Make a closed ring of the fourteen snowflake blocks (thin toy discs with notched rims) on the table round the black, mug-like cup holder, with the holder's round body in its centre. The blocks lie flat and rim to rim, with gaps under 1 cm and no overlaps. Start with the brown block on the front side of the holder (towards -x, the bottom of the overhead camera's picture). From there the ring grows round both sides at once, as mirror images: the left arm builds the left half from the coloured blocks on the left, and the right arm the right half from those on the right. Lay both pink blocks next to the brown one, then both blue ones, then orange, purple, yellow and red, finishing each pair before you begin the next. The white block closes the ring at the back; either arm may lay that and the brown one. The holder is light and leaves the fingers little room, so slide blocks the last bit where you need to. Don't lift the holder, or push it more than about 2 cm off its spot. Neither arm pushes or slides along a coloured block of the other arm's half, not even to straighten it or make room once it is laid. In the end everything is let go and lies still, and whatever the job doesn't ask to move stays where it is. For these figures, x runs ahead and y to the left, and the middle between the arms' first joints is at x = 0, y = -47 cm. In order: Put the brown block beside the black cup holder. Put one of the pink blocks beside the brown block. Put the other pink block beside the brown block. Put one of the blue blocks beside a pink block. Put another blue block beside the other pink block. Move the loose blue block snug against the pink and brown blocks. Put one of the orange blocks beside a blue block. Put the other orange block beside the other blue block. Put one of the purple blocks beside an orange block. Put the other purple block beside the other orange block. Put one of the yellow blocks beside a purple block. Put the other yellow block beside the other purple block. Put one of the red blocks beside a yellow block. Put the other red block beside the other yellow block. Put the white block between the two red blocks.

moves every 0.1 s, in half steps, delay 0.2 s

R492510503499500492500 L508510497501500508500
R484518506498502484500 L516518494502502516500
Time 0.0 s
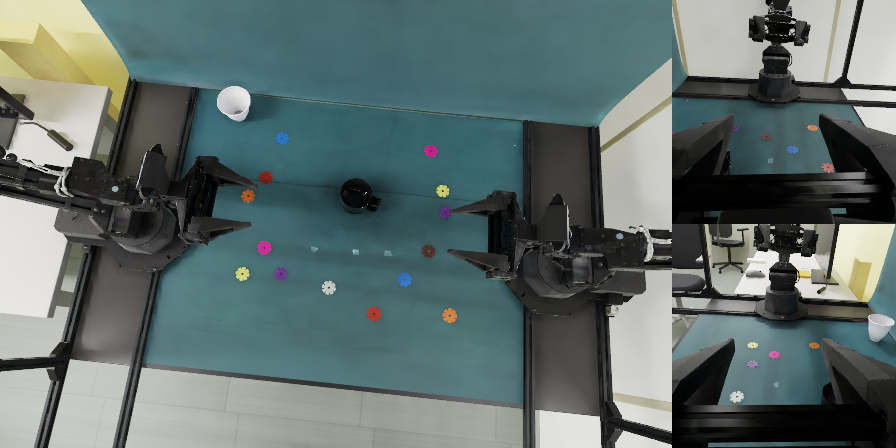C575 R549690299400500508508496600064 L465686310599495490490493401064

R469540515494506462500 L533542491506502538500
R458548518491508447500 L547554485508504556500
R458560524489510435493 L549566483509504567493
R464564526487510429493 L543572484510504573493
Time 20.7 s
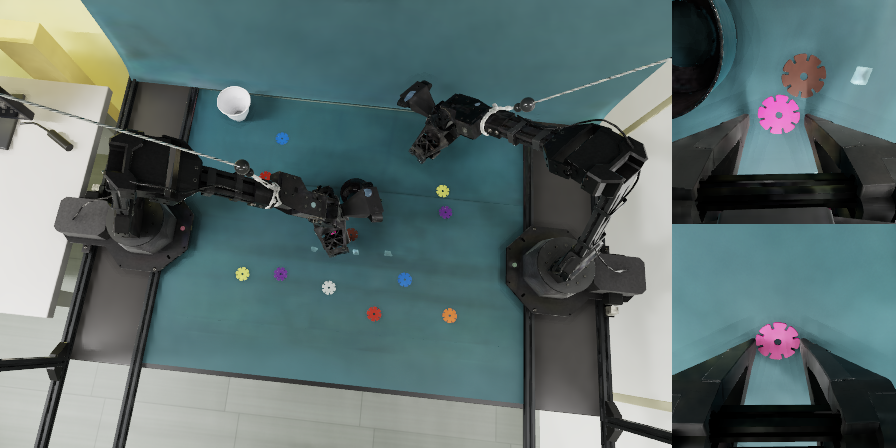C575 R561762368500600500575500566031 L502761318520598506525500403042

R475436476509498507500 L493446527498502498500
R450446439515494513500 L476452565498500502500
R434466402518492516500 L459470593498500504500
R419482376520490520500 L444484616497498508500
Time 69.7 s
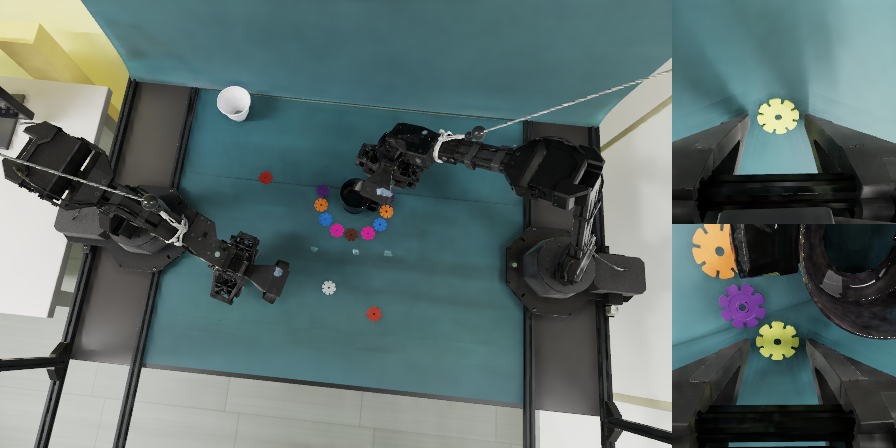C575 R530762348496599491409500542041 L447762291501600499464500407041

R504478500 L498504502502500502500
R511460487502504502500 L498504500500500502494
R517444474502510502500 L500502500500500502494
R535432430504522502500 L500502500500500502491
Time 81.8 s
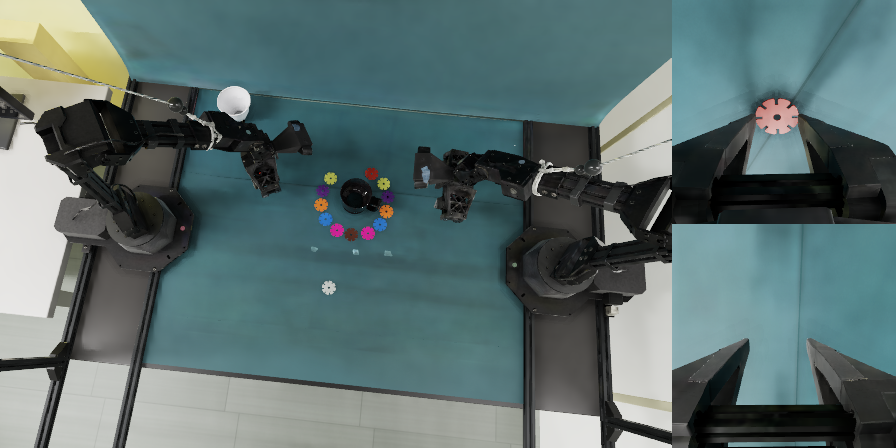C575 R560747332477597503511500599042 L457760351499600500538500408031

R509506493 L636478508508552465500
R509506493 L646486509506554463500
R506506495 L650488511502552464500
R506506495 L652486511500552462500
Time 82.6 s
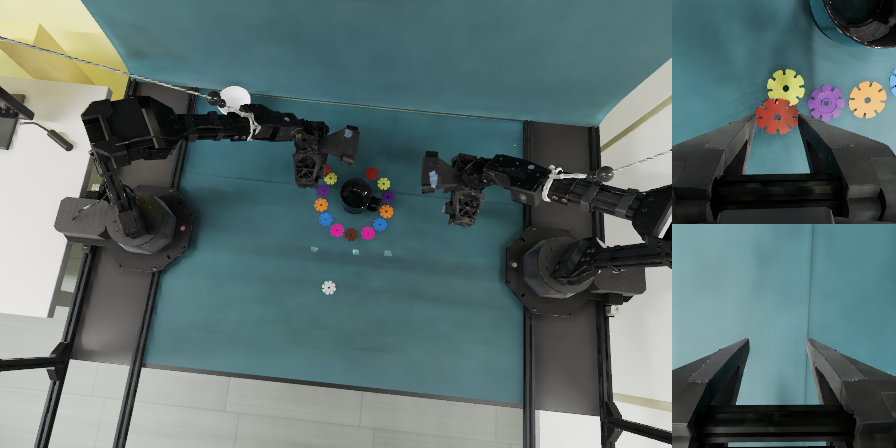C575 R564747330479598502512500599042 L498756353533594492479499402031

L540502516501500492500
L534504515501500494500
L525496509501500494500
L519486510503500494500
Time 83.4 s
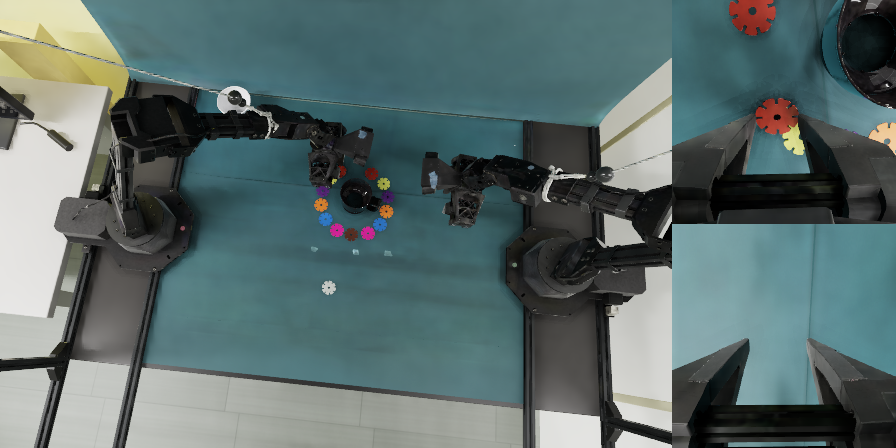C575 R564747330479598502511500599042 L504760354535593490477498403031

L513486505
L508490503
L506490503
L502494504
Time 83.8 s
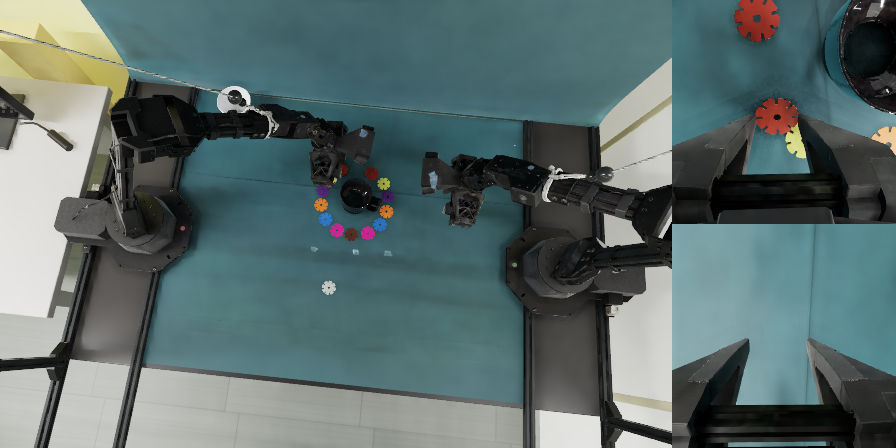C575 R564747330479598502511500599042 L506759355537593491477499403031

L502494502
L502494502
hold
L498496502
hold
L496506502500500502500
L496514502
L496514500
L496516500
L496516498500500504514
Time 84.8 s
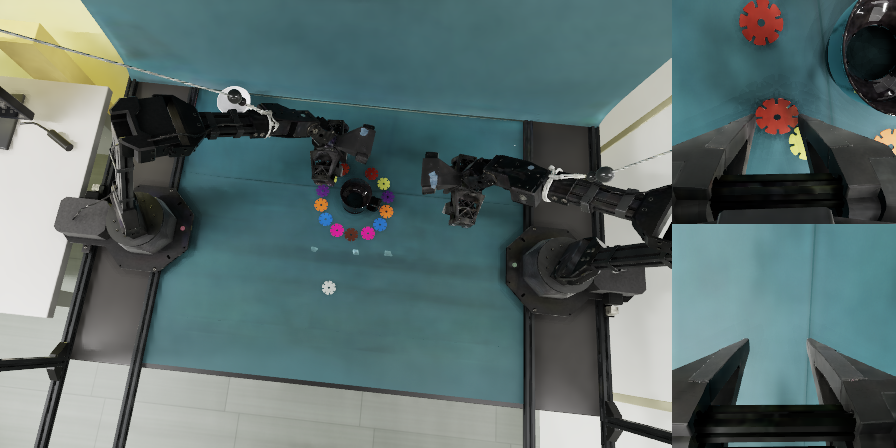C575 R564747330479598502511500599042 L506759355537592491477500403031

L494516499498500504511
L494514497498500504506
L494516497
L496514498
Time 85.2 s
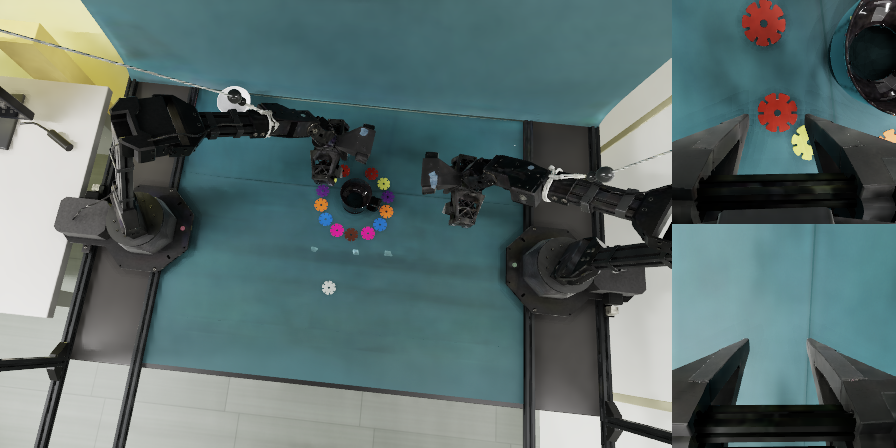C575 R564747330479598502511500599042 L506759356538592492477501403042

L496512496
L498508498
L498504498
L500488496
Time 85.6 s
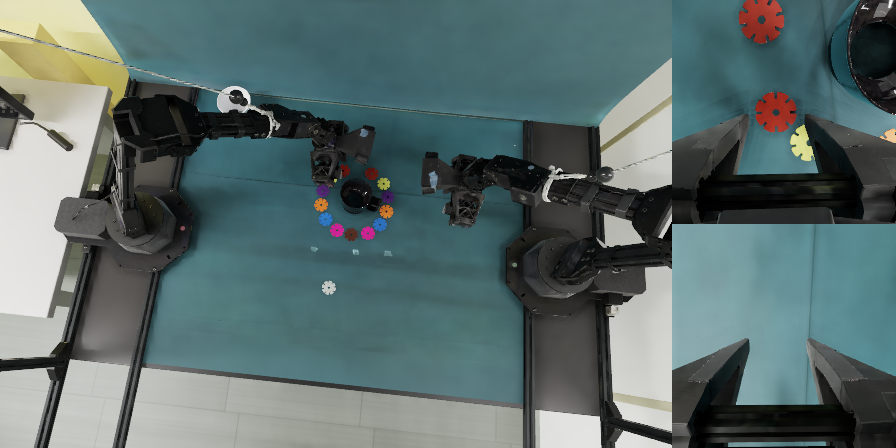C575 R564747330479598502511500599042 L506760355537593491477500403042

L498478500500500498500
L495464486502502498500
L492448477504502498500
L472458439505504506500
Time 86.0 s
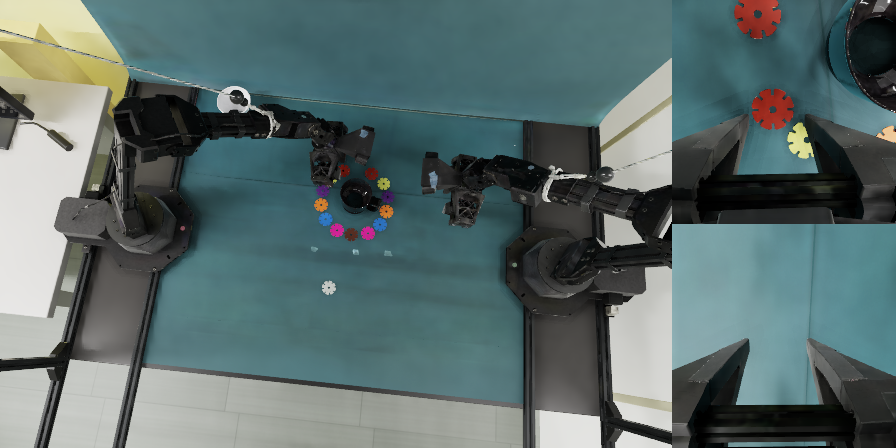C575 R564747330479598502511500599042 L505760355535593490477499403042

L456476404505506512500
L453488374506510516500
L456490364506510516500
L463492359506510516500
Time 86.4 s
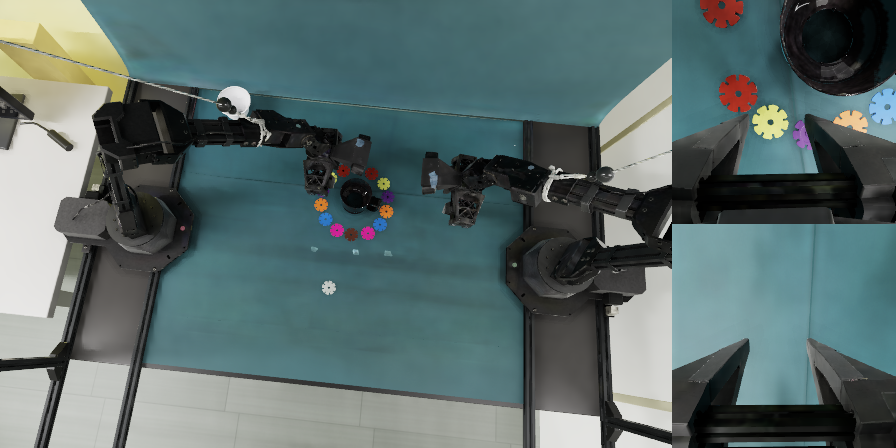C575 R564747330479598502511500599042 L500756345531595492477499403042

L470492360506510517500
L484492361508512517500
L494494358508512517500
L514492360508512515500
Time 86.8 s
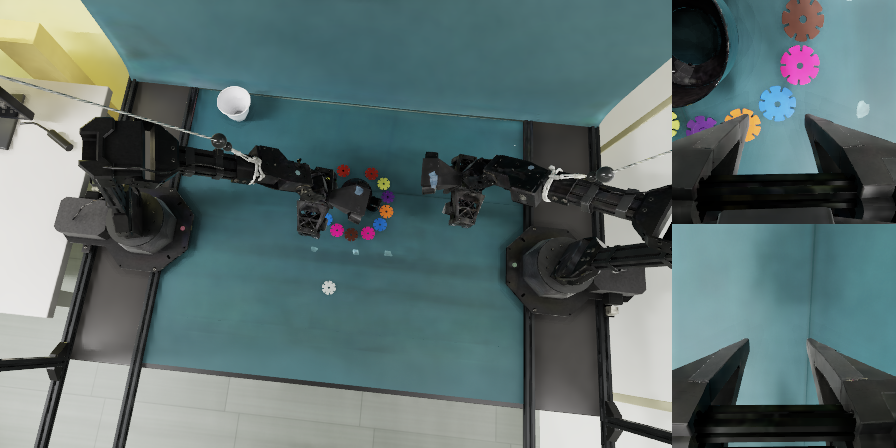C575 R564747330479598502511500599042 L495755321519598494474499403042

L522498361508510517500
L533498372508508515500
L540498379506508516500
L535498410505508512500
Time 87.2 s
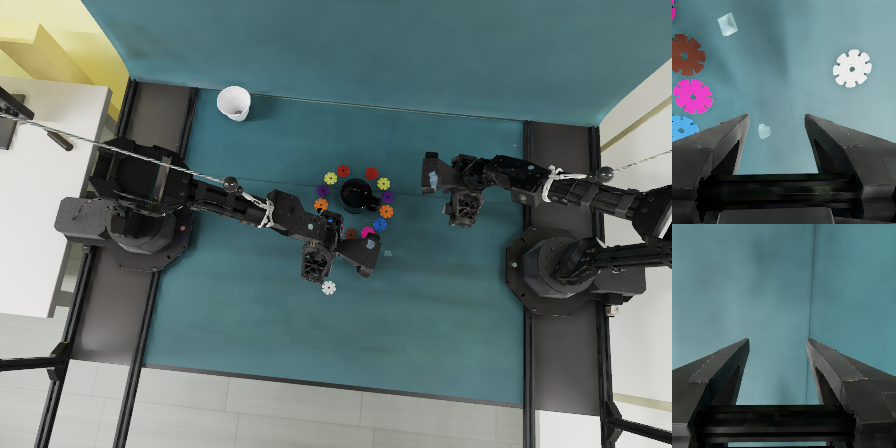C575 R564747330479598502511500599042 L497755294507600498469500405042

L526498439505506508500
L515504470
L509510489
L496512498
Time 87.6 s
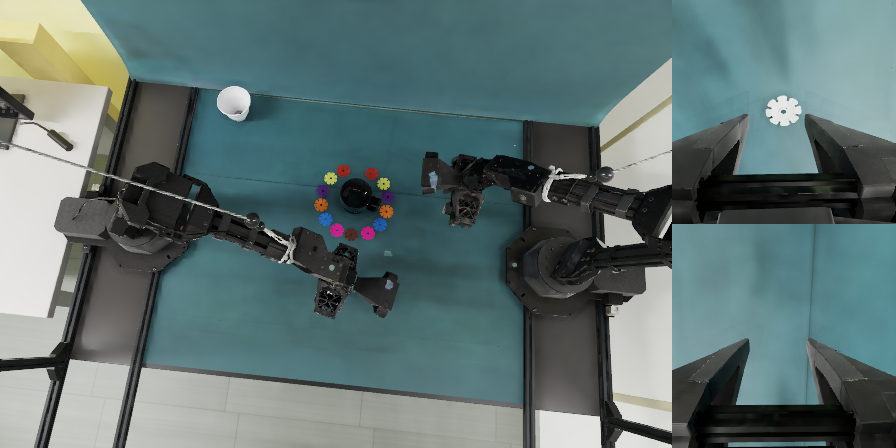C575 R564747330479598502511500599042 L502756282500600500466500406042

L482516504
L476518504
L476516504
L486502501
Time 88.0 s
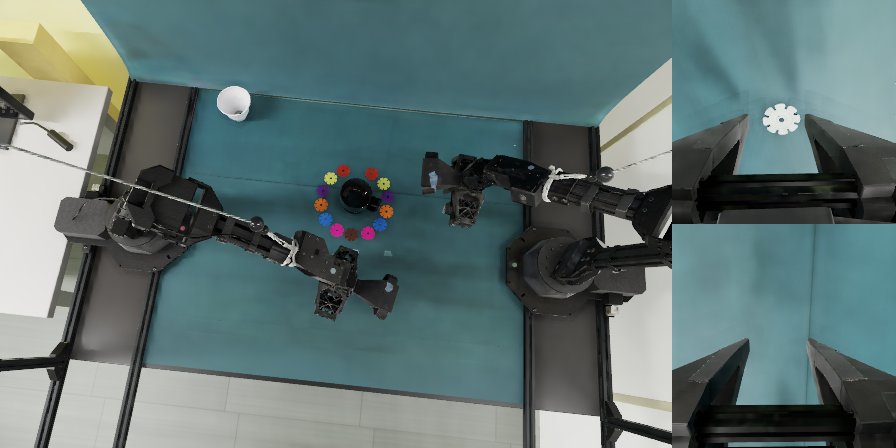C575 R564747330479598502511500599042 L500760283500600500467500406042

L494492501
L498484498
L498484498
L500484498
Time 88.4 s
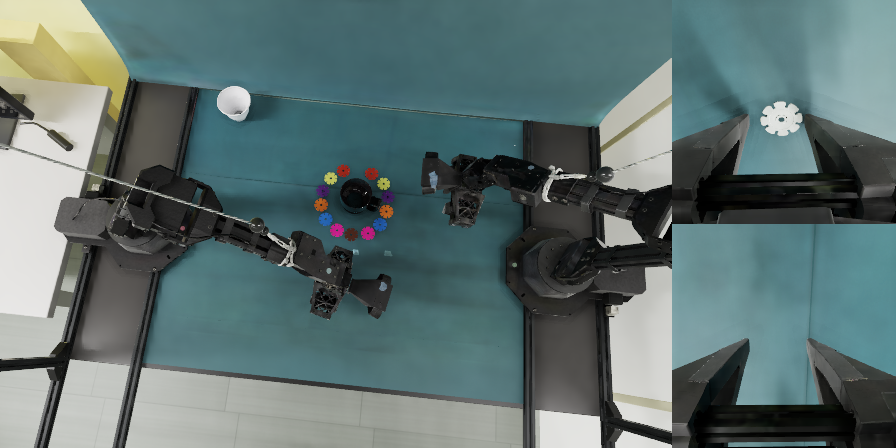C575 R564747330479598502511500599042 L498762283499600500467500406042

L498486498
L500486496
L498494496
L500496496
hold
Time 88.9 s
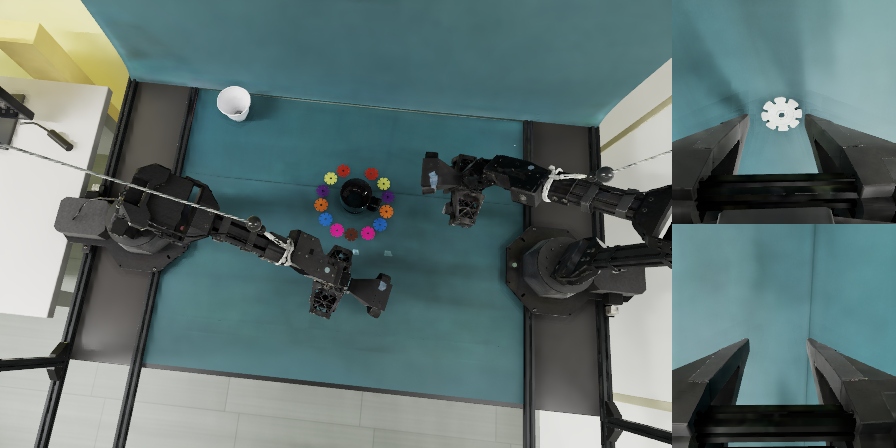C575 R564747330479598502511500599042 L498761283501600500466500406042

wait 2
L496502500
L488508501
L492510501
L496510498
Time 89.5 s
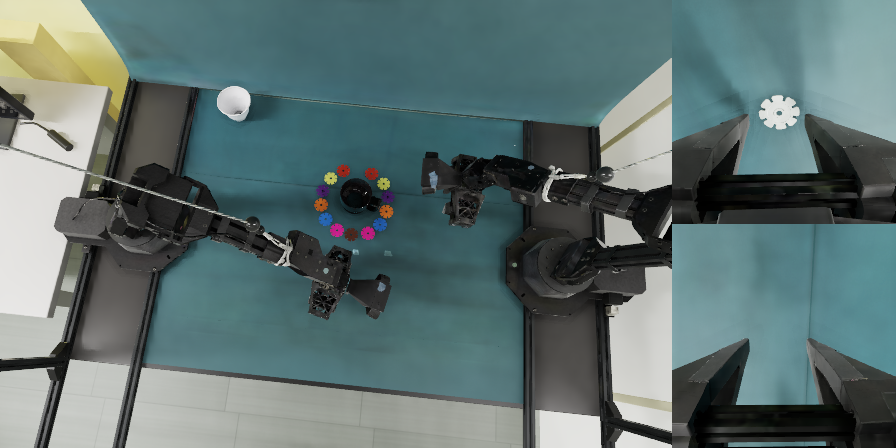C575 R564747330479598502511500599042 L498761283501600500466500406042

L500512498
L498518498
L498520500500500504500
L496524498
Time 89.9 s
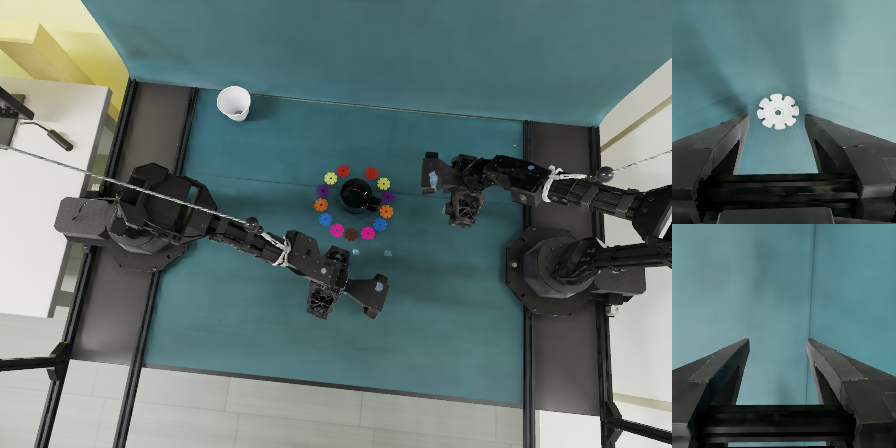C575 R564747330479598502511500599042 L497762283501600500466500406042

L498526500
L498528500
L498526500501500506493
L498524498501500506493
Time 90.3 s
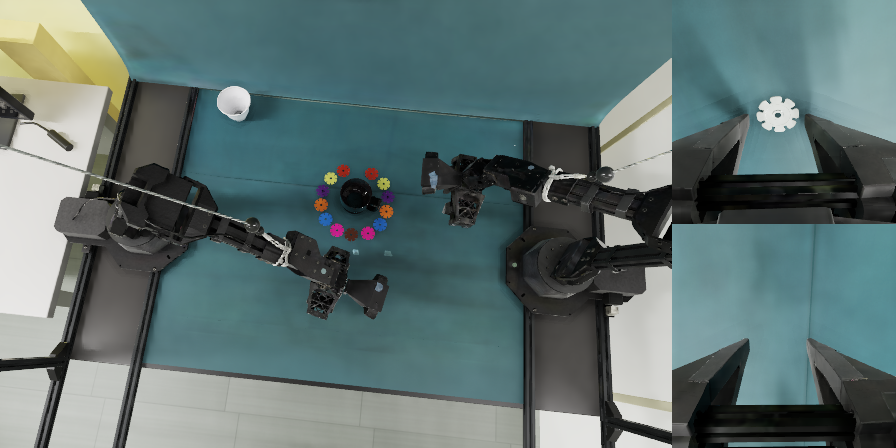C575 R564747330479598502511500599042 L497762283501600500466500406042

L498526500501500506491
L498526500500502504494
L498526500
L498524500
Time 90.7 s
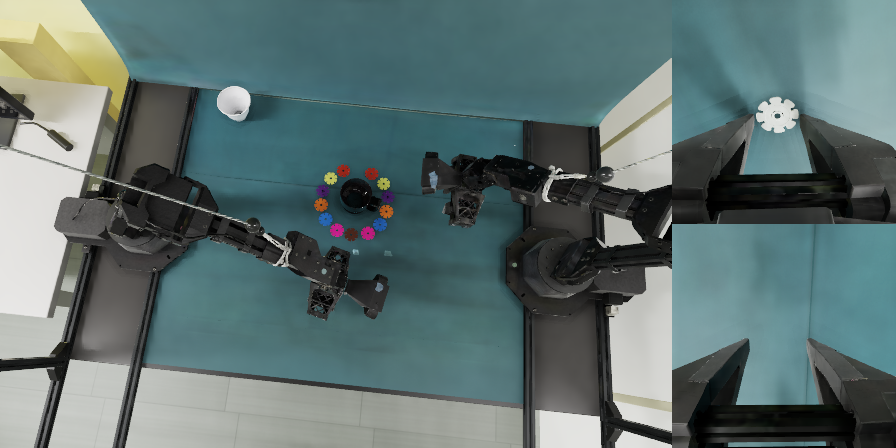C575 R564747330479598502511500599042 L497762283501600500466500406032

L496526500
L496524500
L496526502501500506495
L496526500501500506495
L496526502
L496524502500500504506
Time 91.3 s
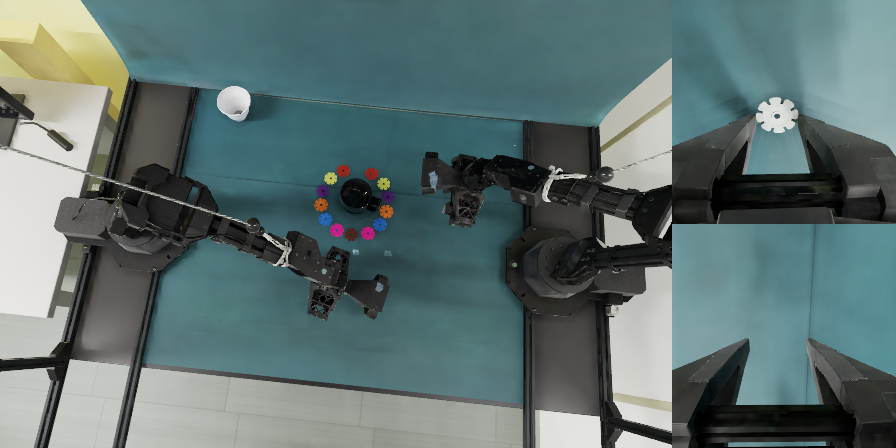C575 R564747330479598502511500599042 L497762283501600500466500406031

L498524500
L496498502
L496474502500500500500
L489456515500502498500
L485442526497504494500
L468456560495508490500
L460474597495510486500
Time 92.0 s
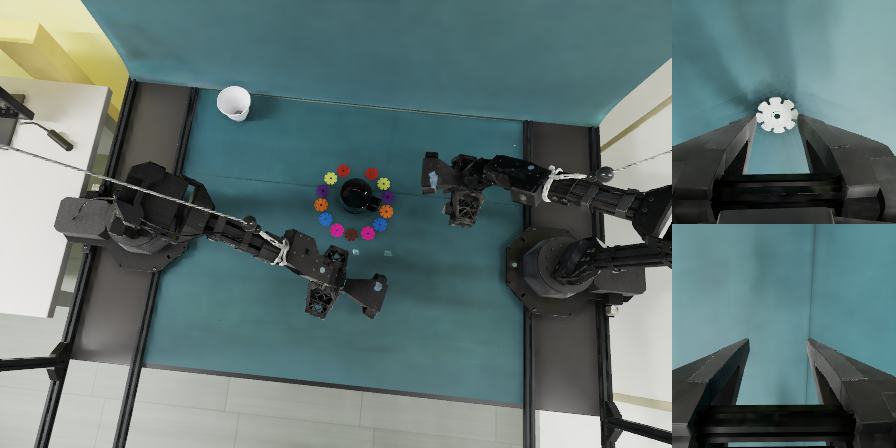C575 R564747330479598502511500599042 L496759284501600500465500406031

L459490627494508484500
L462494639492510483500
L474498643492510483500
L487498644490510485500
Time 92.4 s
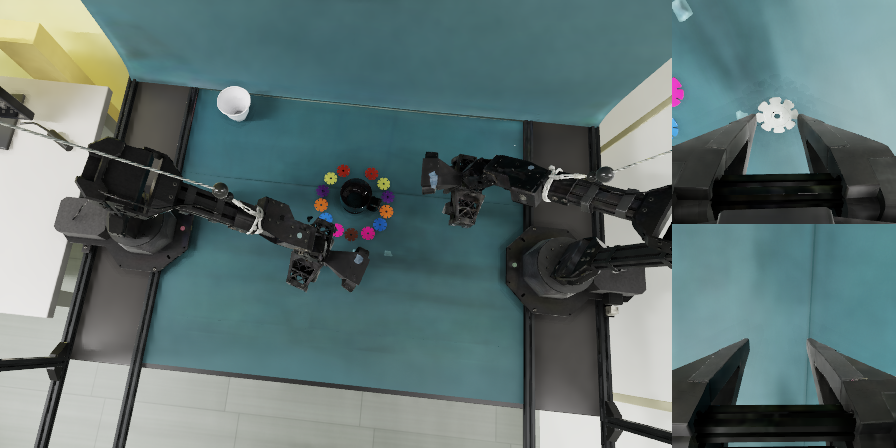C575 R564747330479598502511500599042 L489755299509600496457500410031

L508500642490510485500
L526500640490508485500
L551502629488508485500
L573502625488510485500
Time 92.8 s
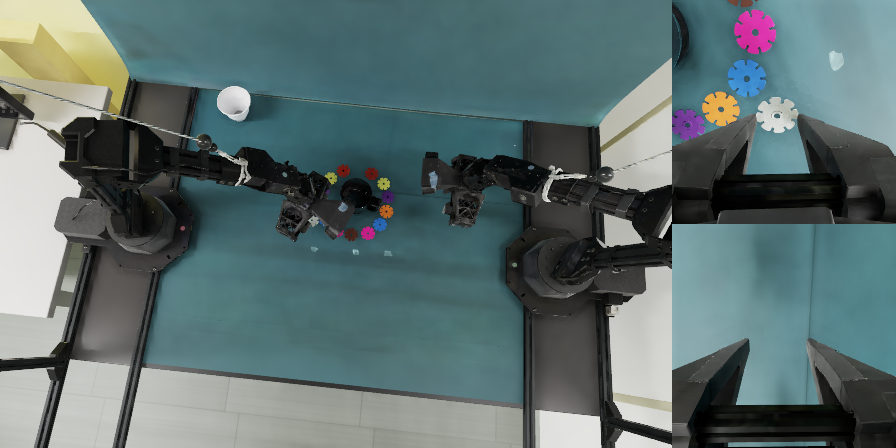C575 R564747330479598502511500599042 L488754327519597489447501415031

L590504611488510485500
L599504606487510487500
L591504581489508489500
L575502563489508491500
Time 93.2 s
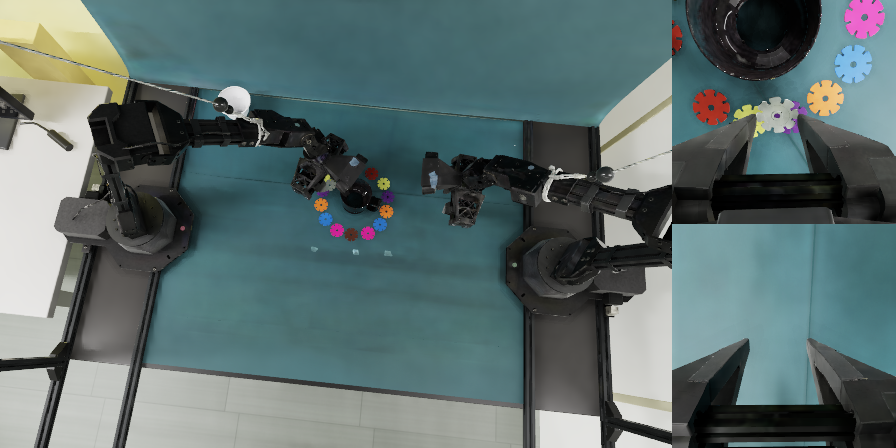C575 R564747330479598502511500599042 L500754345526595482442501419031

L556510536493504495500
L540516522
L529520513
L525522509
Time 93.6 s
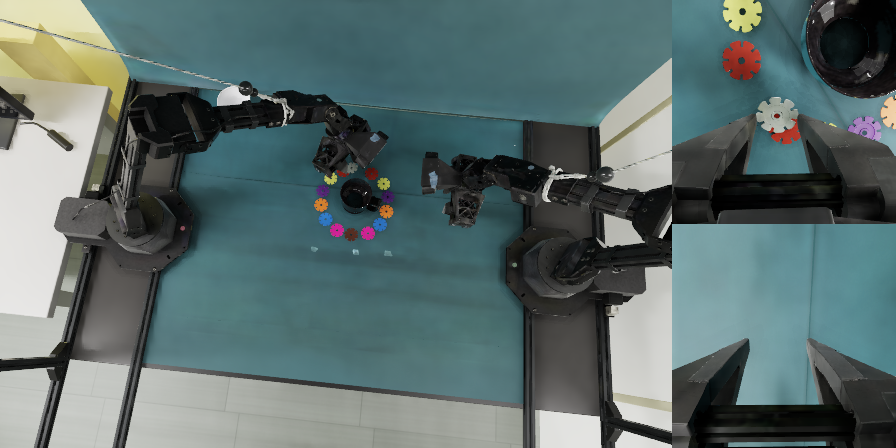C575 R564747330479598502511500599042 L512756355529593477438500421031

L517514508
L513504507
L511500505
L508500503
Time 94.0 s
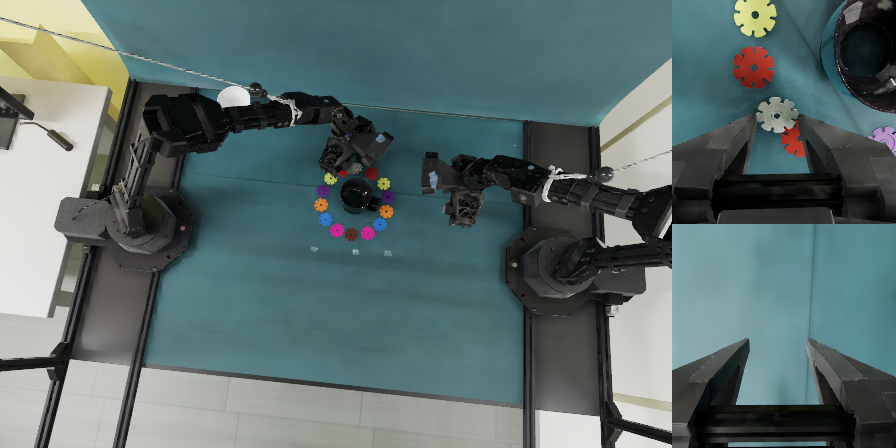C575 R564747330479598502511500599042 L514758355529593477438500421031

L508498501
L506500503
L506500503
hold
